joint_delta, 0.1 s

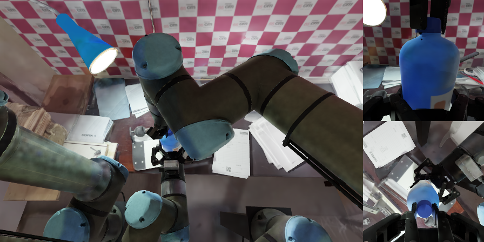R joints 124 -98 111 -107 -90 -17, 285 57 247, 4 5 -100, -79 61 0, 32. L joints -21 -96 149 -84 -30 28, 297 57 131, 96 10 -26, 10 -100 0, 78. Camera 71 -4 748, 43 4 -90, 4 -100 -3

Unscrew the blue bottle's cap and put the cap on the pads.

R495501497505507379468 L500500500500500500460
